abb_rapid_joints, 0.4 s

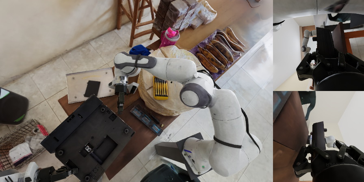R joints 7 64 27 -74 37 68 -48, 354 31 152, -95 31 -2, -3 -4 100, 88. L joints 5 26 34 -158 -46 82 106, 157 309 124, -13 -99 -3, 12 2 -99, 69. Camera 224 100 914, 28 -25 -93, -32 -93 15
T_ROB_R: MoveAbsJ [7.4,64.1,26.8,-73.5,37.1,68.0,-48.4], vmax, fine, tool0;
T_ROB_R: g_MoveTo 88.4;
T_ROB_L: MoveAbsJ [4.5,25.8,33.6,-158.3,-46.4,82.0,105.5], vmax, fine, tool0;
T_ROB_L: g_MoveTo 68.8;

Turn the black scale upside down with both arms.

T_ROB_R: MoveAbsJ [4.2,50.9,29.2,-82.9,37.1,74.2,-54.9], vmax, fine, tool0;
T_ROB_L: MoveAbsJ [4.9,33.0,28.6,-154.8,-49.0,82.3,106.8], vmax, fine, tool0;
T_ROB_L: g_MoveTo 30.1;
